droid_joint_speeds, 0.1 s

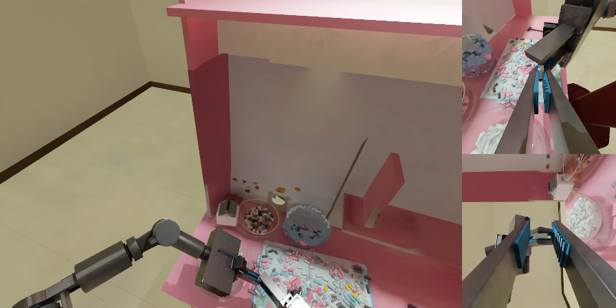R joints 85 -83 31 62 33 42 -116, 284 -86 163, 79 62 0, -1 0 -100, 26. L joints -110 -94 145 -72 -63 56 68, 289 -61 161, -18 -80 -57, -98 22 0, 5. Torso joints 277. Base. Camera 57 0 840, 75 1 -66, 0 -100 -1

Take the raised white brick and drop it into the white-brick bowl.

[-0.10, 0.23, 0.22, 0.39, -0.01, -0.33, -0.15, 0.64, 0.00, 0.05, -0.02, -0.03, -0.05, 0.01, 0.11, 0.98, 0.000, 0.000, 0.000, 0.00]
